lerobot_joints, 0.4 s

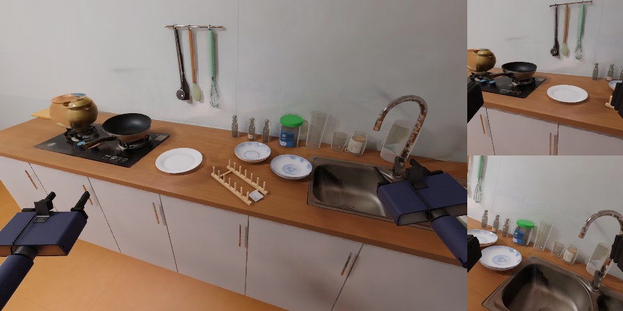R joints -99 65 113 -143 26 41 -7, 518 -424 353, 99 1 11, -2 -96 29, 82. L joints 91 94 -80 -122 24 27 -17, 472 432 295, 99 2 11, 2 -100 0, 82. Base. Head 0 32. Camera 38 -2 692, 85 1 -53, 0 -100 0
{"right_j1.pos": -98.6, "right_j2.pos": 65.3, "right_j3.pos": 113.1, "right_j4.pos": -142.9, "right_j5.pos": 25.7, "right_j6.pos": 41.5, "right_j7.pos": -7.4, "right_grip.pos": 100, "left_j1.pos": 91.2, "left_j2.pos": 93.9, "left_j3.pos": -79.6, "left_j4.pos": -122.3, "left_j5.pos": 24.2, "left_j6.pos": 26.8, "left_j7.pos": -16.8, "left_grip.pos": 100, "forward.pos": 0.0, "left.pos": 0.0, "turn_left.pos": 0.0, "pan.pos": 0.0, "tilt.pos": 31.9}

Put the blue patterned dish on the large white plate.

{"right_j1.pos": -98.6, "right_j2.pos": 65.3, "right_j3.pos": 113.1, "right_j4.pos": -142.9, "right_j5.pos": 25.7, "right_j6.pos": 41.5, "right_j7.pos": -7.4, "right_grip.pos": 100, "left_j1.pos": 91.2, "left_j2.pos": 93.9, "left_j3.pos": -79.6, "left_j4.pos": -122.3, "left_j5.pos": 24.2, "left_j6.pos": 26.8, "left_j7.pos": -16.8, "left_grip.pos": 100, "forward.pos": 19.2, "left.pos": 6.3, "turn_left.pos": -0.8, "pan.pos": 0.0, "tilt.pos": 31.9}
